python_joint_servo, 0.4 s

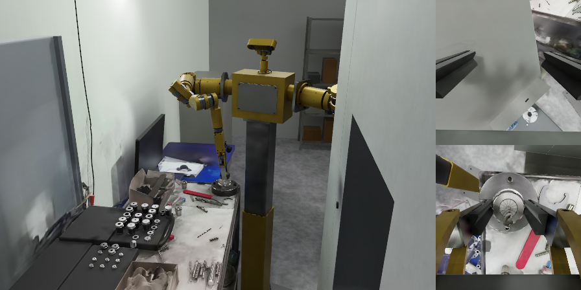R joints -6 102 44 -25 52 100 -66, 422 4 88, -6 12 -99, 92 40 0, 48. L joints 21 -85 -56 -111 25 -79 -128, 201 544 423, 76 -2 -64, -37 -84 -40, 91. Camera 1944 778 865, -83 -44 -34, -47 88 0
right.servo_j([-0.112, 1.785, 0.760, -0.444, 0.916, 1.737, -1.156])
right.gripper.move(0.048)
left.servo_j([0.366, -1.488, -0.983, -1.931, 0.431, -1.372, -2.235])
left.gripper.move(0.091)

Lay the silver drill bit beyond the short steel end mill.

right.gripper.move(0.062)
